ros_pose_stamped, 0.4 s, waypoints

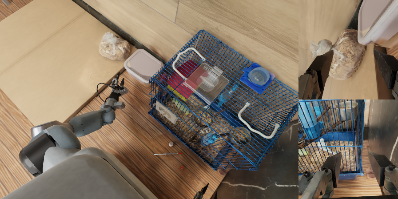R 249 -252 359, 91 0 -42, 0 -100 0, 41. L 442 520 152, 86 49 -14, 8 -39 -92, 59. Camera 133 -1 1197, 27 24 -93, 66 -75 0
right_pose: {position: {x: 0.2491, y: -0.2521, z: 0.3592}, orientation: {x: 0.843, y: -0.002, z: 0.537, w: 0.001}}
right_gripper: {position: 0.0406}
left_pose: {position: {x: 0.4417, y: 0.5198, z: 0.1516}, orientation: {x: -0.712, y: 0.246, z: -0.432, w: 0.495}}
left_gripper: {position: 0.0593}

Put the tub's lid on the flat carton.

right_pose: {position: {x: 0.2493, y: -0.2520, z: 0.3592}, orientation: {x: 0.843, y: -0.002, z: 0.537, w: 0.001}}
right_gripper: {position: 0.0401}
left_pose: {position: {x: 0.4695, y: 0.4106, z: 0.0994}, orientation: {x: -0.604, y: 0.409, z: -0.370, w: 0.575}}
left_gripper: {position: 0.0584}
